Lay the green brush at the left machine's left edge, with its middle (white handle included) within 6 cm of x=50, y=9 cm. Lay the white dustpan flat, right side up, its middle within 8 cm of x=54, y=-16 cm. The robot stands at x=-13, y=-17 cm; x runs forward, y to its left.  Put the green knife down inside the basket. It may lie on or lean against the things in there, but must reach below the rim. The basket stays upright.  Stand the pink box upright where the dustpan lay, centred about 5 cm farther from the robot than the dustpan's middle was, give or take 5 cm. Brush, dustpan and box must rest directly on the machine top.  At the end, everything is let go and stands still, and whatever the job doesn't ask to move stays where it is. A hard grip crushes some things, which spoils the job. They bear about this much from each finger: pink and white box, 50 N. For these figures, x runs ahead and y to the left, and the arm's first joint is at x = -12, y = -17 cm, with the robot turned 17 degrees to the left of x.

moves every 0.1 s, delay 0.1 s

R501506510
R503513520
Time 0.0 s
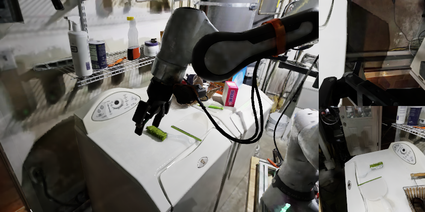C530 R493593366473596487448475419085e629512364

R504520533501500499500
R504524542501500499500
R503524544
R503525544502500499500
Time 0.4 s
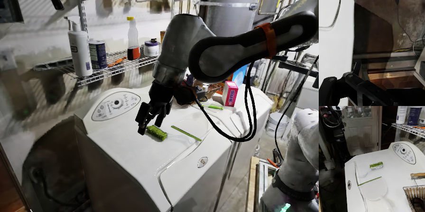C530 R495598374475596487446476419085e628512365

R503525544503500498500
R503525544503500497500
R501518534503499498500
R501519535503499498500
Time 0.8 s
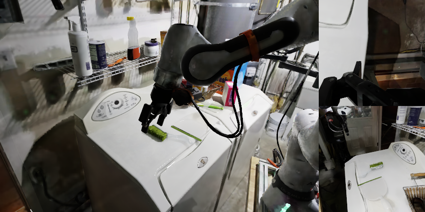C530 R497605386479597489444478420085e625512368

R501520538503499498500
R502522543503500498500
R501518536503500499500
R501519537503500499500
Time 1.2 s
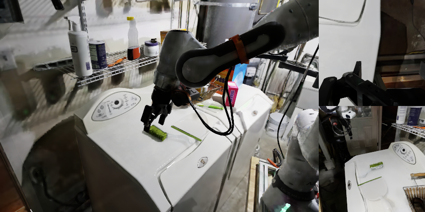C530 R498611395482598490442481420085e621512370

R501520538503499498500
R502522543503499497500
R500517536503499498500
R499518538503500498500
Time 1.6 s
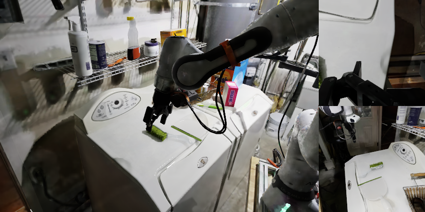C530 R500618405485599492441485421085e618513373

R498519539503500498500
R499521544503500497500
R498517537502499498500
R498518539502499498500
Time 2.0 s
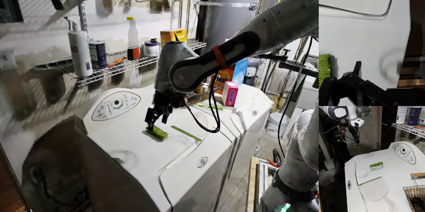C530 R502623413488599494439488421085e614514375

R498519540503499498500
R499521545503500497500
R497517537503499498500
R497518539502499498500
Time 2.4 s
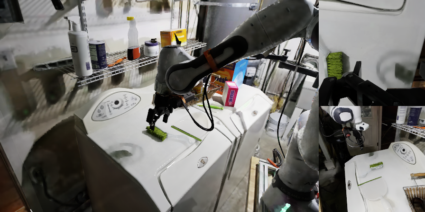C530 R504630425492600495438491422085e608515380

R497519541503499498500
R499522546503500497500
R498517538503500498500
R498519539502500498500
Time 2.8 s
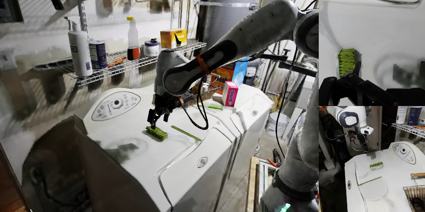C530 R505636434495600497437494423085e603517384

R498520541502499497500
R499521545503499497500
R499517539502499498500
R498517536502499498500
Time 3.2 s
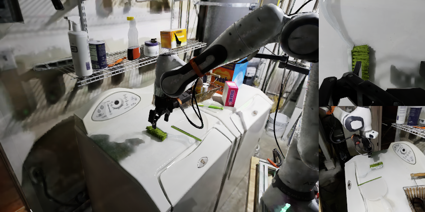C530 R507642444498600498435497424085e598520389

R497515533
R497513531
R497511529
R498509526502499500500
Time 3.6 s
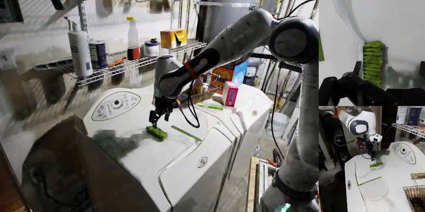C530 R507647451500600498435498424085e594523393

R497505520
R497504517
R497503516
R497504516
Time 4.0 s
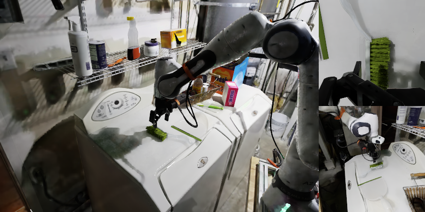C530 R508649455501600498434499425085e593525395

R498504517
R498505518
R498504517
R498502515
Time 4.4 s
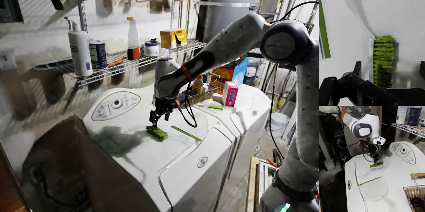C530 R508650457501600498434499425085e592526396

R497501512
R497499510
R497499509
R497499508
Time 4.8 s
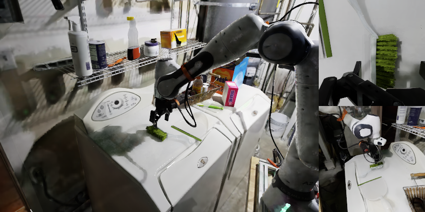C530 R508651459501600498434499425085e591526397

R498499508
R498499507
R499500506
R499500503
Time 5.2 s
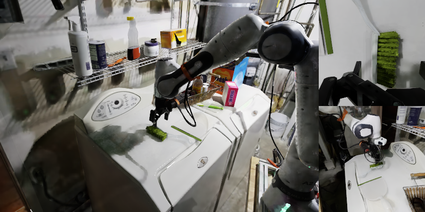C530 R507651460500600499435499424085e591527397

hold
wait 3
R503510497
R506520494
R506520494
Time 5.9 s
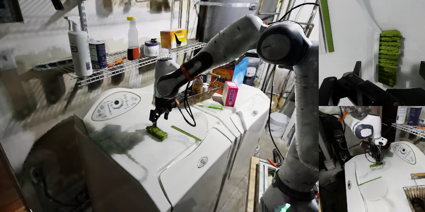C530 R507652461500600500436500423085e591527398

R506524493500501499500
R505523494
R504521494
R504518495
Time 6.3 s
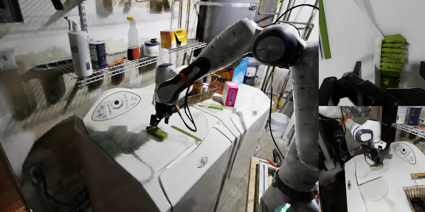C530 R508658460500600500436500423085e589529399

R503515495
R503512495
R502510495
R502510495
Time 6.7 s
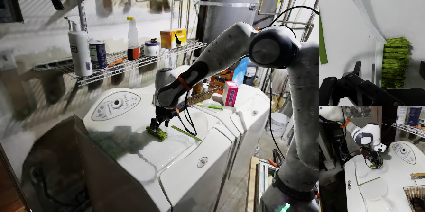C530 R509663460501600500436500423085e587531400

R502510495
R502510495
R502507495
R502504495
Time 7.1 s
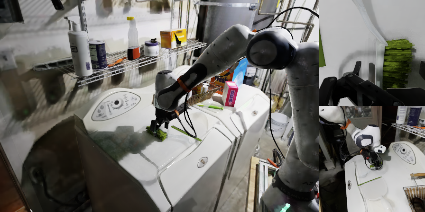C530 R509666460501600500436500423085e586532401

R502501495
R502500495
R502500495
R502499496
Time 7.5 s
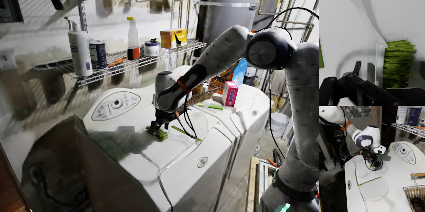C530 R509667460501600500436500423085e585532401

R502498497
R502497498
R502497499
R501497499
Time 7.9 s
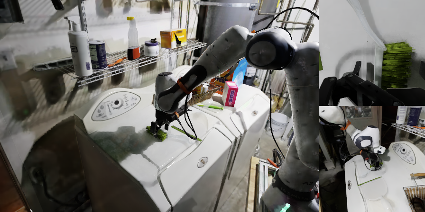C530 R509667459501600500435500424085e585532401

R501497499
R501498499
hold
hold
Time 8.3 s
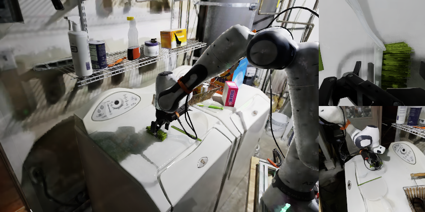C530 R509666459501600500435500424085e586531401

hold
hold
hold
R500500501500500500460
R500500501500500500460
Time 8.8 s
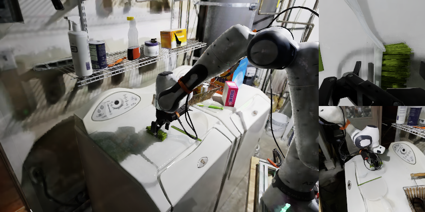C530 R509666459501600500435500424085e586531401

R500500501500500500460
R500500501500500500460
R500500501500500500460
R500500501500500500460
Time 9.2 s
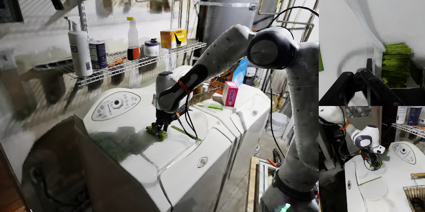C530 R509666459501600500435500424055e586531401

R500500501500500500460
R500500501500500500460
R500500501500500500460
hold
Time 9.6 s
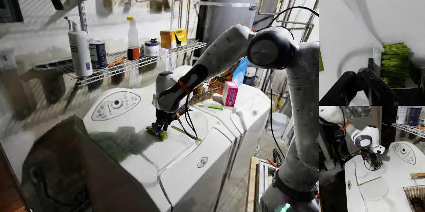C530 R509666459501600500435500424051e586531400

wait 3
R497485499
R494470497
R482467490
R471469481499501499490
R463476474
R458488471499502498490
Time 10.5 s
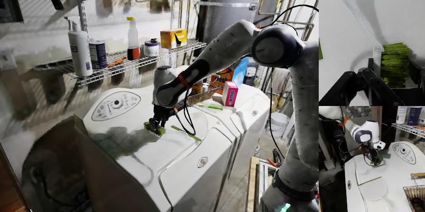C530 R504658457499600501435500424051e587529398

R457496472499502498490
R456502475499503498490
R466506484499502498490
R465507485499502497490
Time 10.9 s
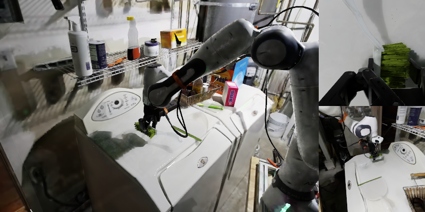C530 R492655448498600501433499426051e584530395

R463507484499502497490
R457506480499502497490
R463506483
R462506482
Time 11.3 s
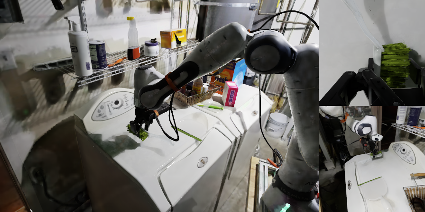C530 R484655444499600501432499427051e580533395

R460507482499502498490
R456506480499502498490
R464506484499502498490
R464511484499502497490
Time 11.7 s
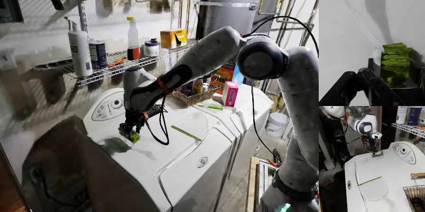C530 R472655437498600500431499428051e574538394

R467514485499502497490
R468516486
R472515488
R479518491
